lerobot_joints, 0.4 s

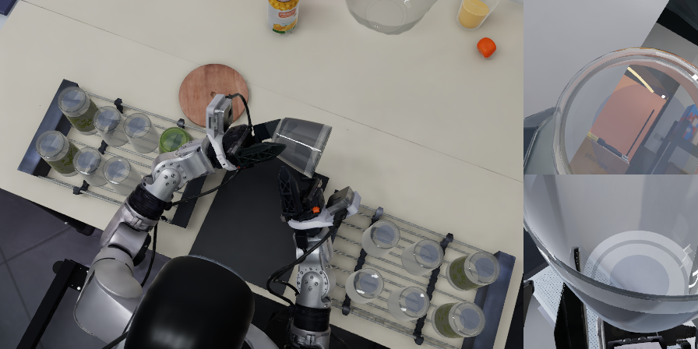R joints -14 -1 11 -15 71 10 30, 303 -12 249, 56 48 68, 77 -1 -63, 82. L joints -34 24 -7 -2 -83 26 -36, 326 11 269, 33 -77 55, -85 1 53, 57. Camera 41 -69 1020, 27 11 -95, 38 -93 0
{"right_j1.pos": -14.3, "right_j2.pos": -0.6, "right_j3.pos": 11.5, "right_j4.pos": -14.6, "right_j5.pos": 71.1, "right_j6.pos": 9.8, "right_j7.pos": 30.4, "right_grip.pos": 99, "left_j1.pos": -34.5, "left_j2.pos": 24.1, "left_j3.pos": -7.0, "left_j4.pos": -2.4, "left_j5.pos": -82.7, "left_j6.pos": 26.4, "left_j7.pos": -36.3, "left_grip.pos": 70}

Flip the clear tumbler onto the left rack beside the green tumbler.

{"right_j1.pos": -9.2, "right_j2.pos": -9.7, "right_j3.pos": 6.7, "right_j4.pos": -20.0, "right_j5.pos": 71.9, "right_j6.pos": 12.7, "right_j7.pos": 28.4, "right_grip.pos": 100, "left_j1.pos": -34.0, "left_j2.pos": 32.9, "left_j3.pos": -4.7, "left_j4.pos": -2.7, "left_j5.pos": -83.7, "left_j6.pos": 31.5, "left_j7.pos": -39.2, "left_grip.pos": 21}
